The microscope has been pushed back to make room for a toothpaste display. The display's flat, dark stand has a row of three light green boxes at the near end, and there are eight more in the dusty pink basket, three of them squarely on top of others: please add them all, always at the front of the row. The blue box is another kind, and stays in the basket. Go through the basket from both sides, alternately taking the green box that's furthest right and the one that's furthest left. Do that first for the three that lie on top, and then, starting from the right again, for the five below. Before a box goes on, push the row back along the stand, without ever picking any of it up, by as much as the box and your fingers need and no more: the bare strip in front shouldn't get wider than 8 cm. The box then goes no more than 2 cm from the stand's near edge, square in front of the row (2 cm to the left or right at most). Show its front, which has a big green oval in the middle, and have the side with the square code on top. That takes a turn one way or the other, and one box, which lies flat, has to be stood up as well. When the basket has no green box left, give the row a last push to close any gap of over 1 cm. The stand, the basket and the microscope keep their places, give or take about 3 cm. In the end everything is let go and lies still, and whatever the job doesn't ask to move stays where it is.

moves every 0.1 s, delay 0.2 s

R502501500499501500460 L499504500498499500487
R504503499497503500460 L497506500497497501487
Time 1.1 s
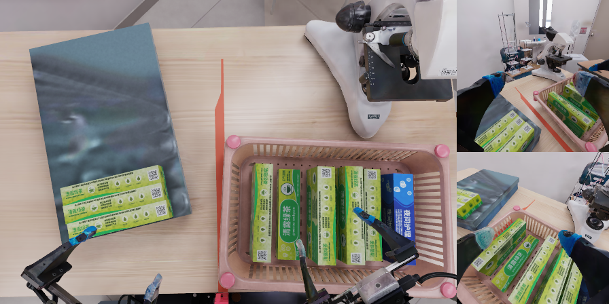C582 R534624239454531583586490551093e563588145 L467599234558486580581499442093e428591141

R506506498494505500465 L494514499492493502492
R509507498493506499484 L492520498489491502500
R511508497492508499494 L492522497488490502500
R512509496491509499500 L491523497487489502500
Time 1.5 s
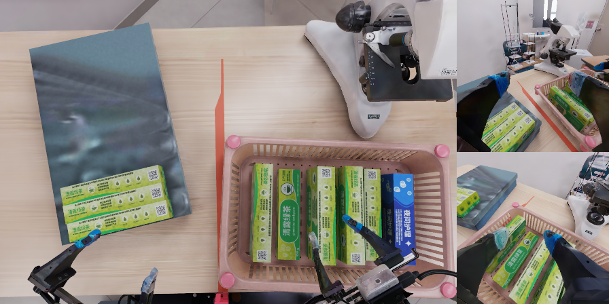C582 R536626239457535583587492549048e563588145 L466604234554494584584496446080e429590139

R512509495491509499500 L492522496486489502500
R512509495490509499500 L492522496486489502500
R512510495490509500500 L492522497487489502500
R512509496490509500500 L492522497487489502500
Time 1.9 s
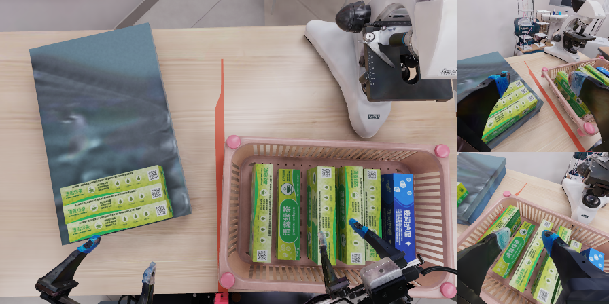C582 R540630238467546582592495540045e562588144 L462614233541513590591491460080e433588136

R513510496490510499500 L492522497487489503500
R513509496491509499500 L492522497487489503500
R512509497491509499500 L492522497488489503500
R512508497491510499500 L491521498488488503500
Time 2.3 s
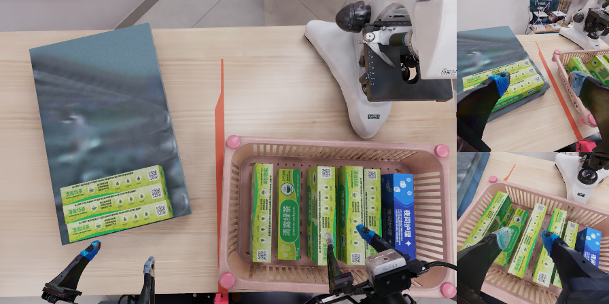C582 R545635236477559578596499529045e562588144 L459624231526533591596488476080e437588134

R511507498491509500500 L491521499488488503500
R511508497491509500500 L492520501488489502500
R512508497491509499500 L492521501488489502500
R512509497490509500500 L491522502489489503500
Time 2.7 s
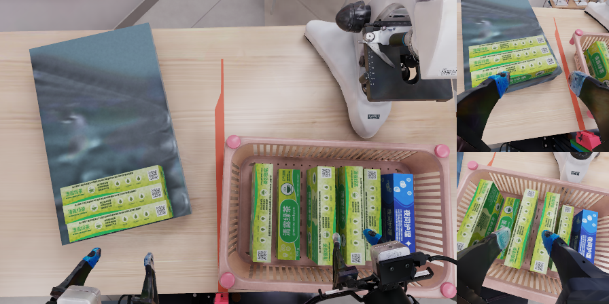C582 R549639234487569571598500517045e561590145 L455634229511552585599489494080e442591134

R510508497491508500500 L491522502489489503500
R509507498493507499500 L492519502490491502500
R507506498494506500500 L494513503493493501500e500511511
R504505498495504500500 L495511503494494502500e497509511
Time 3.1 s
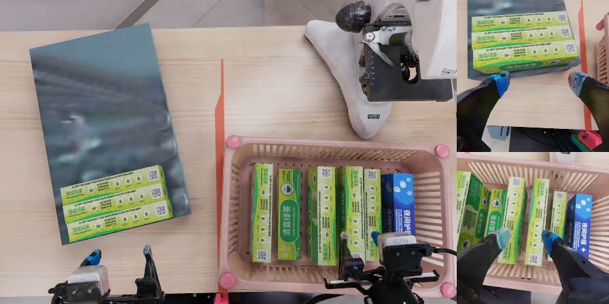C582 R554642234496577563600500506045e561592147 L452644228497566575599494509080e446596137

R504504498496503500500 L496509503495496502500
R503504497497503500500 L496508503496496502500
R503504497497503500500 L495507503497496502500
R502504497497503501500 L497506503497497501500
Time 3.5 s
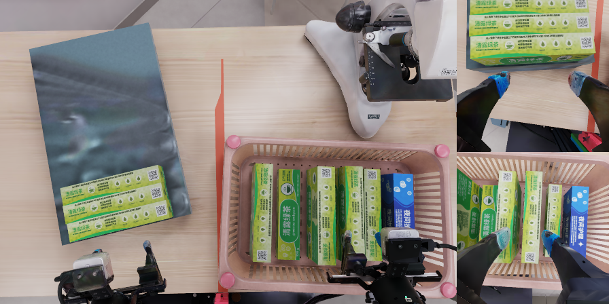C582 R556643233500581559600500501045e561593149 L450649229491573568598496517080e446599141

R501503498 L498503503498498500500
R501502498498502500500 L497503503498497500500
R502503498497502500500 L496505502498496501500
R501503498497502501500 L497504502498497501500e498504506
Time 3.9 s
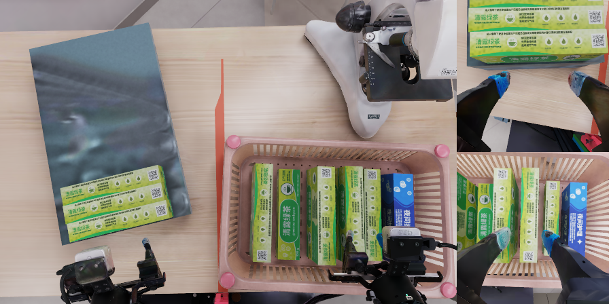C582 R557644233501582557600499499045e561594149 L449651229488576564598498520080e446601143

R501502498 L499502502e496502504
R500501498 L499499503
L499499502
hold
